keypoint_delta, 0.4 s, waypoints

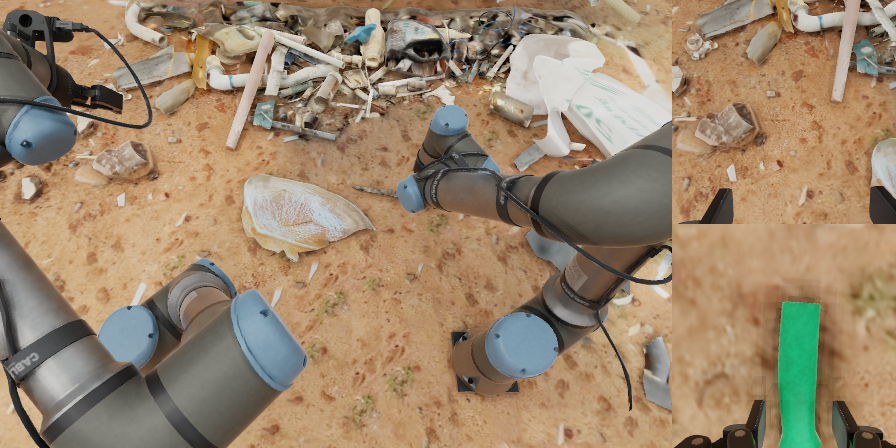R 257 951 608, 0 100 0, -19 0 -98, 48. L -436 552 533, -1 87 50, 100 3 -1, 88. Camera 989, 2 88 47, 100 -2 0

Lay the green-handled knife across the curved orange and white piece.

R500513499492500461508500541
